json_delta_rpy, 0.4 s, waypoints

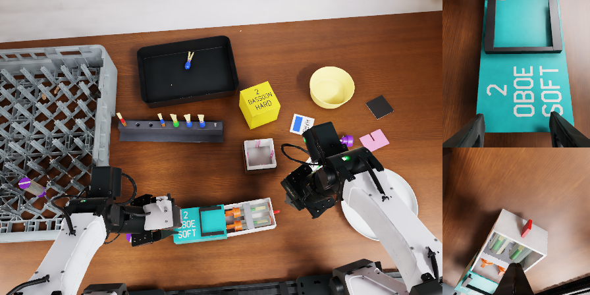R 197 -147 100, 1 34 -94, -83 -53 -20, 0. L 176 124 65, 3 -67 -74, -100 -4 0, 47. Camera 21 11 915, 36 -2 -93, -8 -100 -1

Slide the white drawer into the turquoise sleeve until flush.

{"right": {"position": {"x": -7.0, "y": -3.0, "z": -8.8}, "rotation": {"roll": -2.0, "pitch": 2.0, "yaw": -1.7}}, "left": {"position": {"x": -5.2, "y": -5.9, "z": -0.4}, "rotation": {"roll": -2.5, "pitch": 0.1, "yaw": -1.2}}}
